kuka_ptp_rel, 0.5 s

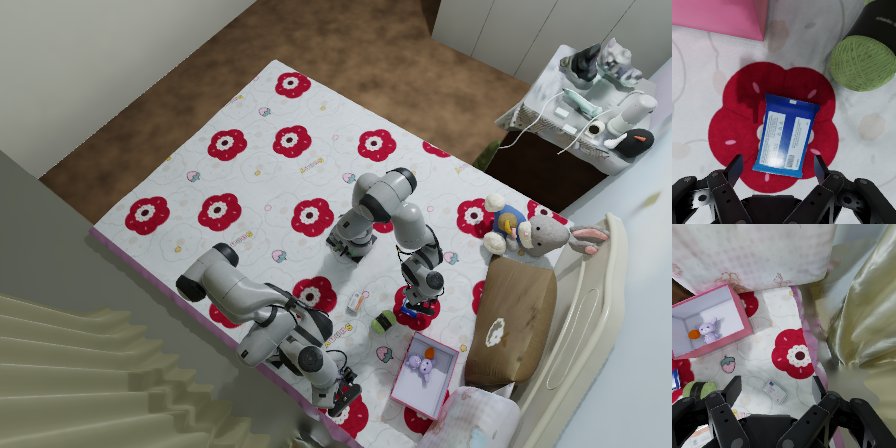R joints -6 -63 9 -161 6 119 10, 331 -294 384, 36 -6 -93, -22 -97 -2, 90. L joints -12 1 2 -158 5 159 56, 386 233 69, 1 2 -100, -95 -32 -1, 89. Camera 296 -279 1729, -24 32 -91, 80 60 0

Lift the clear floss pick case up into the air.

R: PTP_REL {A1 2.67, A2 5.51, A3 20.48, A4 -0.31, A5 15.11, A6 -4.13, A7 28.77}
R: GRIP(81.7)
L: PTP_REL {A1 3.77, A2 -8.40, A3 0.46, A4 -0.46, A5 0.07, A6 -8.49, A7 -28.82}
L: GRIP(89.6)
